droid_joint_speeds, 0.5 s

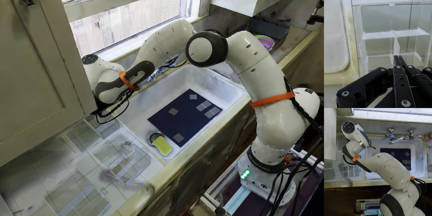R joints 2 55 33 -80 -38 131 44, 677 335 84, 11 4 -99, -2 100 4, 1. Camera -49 565 868, 51 -46 -73, -67 -74 0

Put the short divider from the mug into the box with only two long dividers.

[0.01, 0.02, -0.01, 0.01, -0.01, 0.02, 0.00, 1.00]
